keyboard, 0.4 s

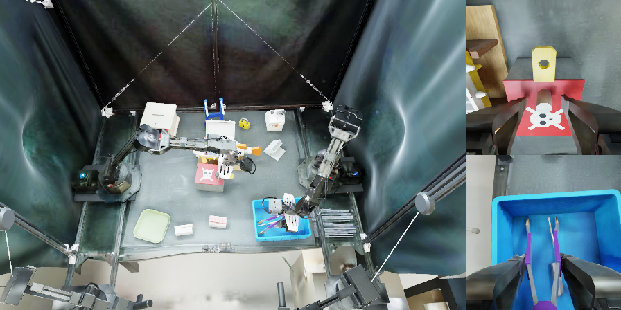R 192 1248 461, -50 86 -2, -1 2 100, 34. L -45 1246 682, -21 98 2, -10 0 -100, 42. Camera 1340, 1 85 53, 100 -1 0

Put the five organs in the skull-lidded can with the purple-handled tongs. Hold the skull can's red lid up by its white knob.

R> d18 f20 w3 x2 L> a16 r32 w1
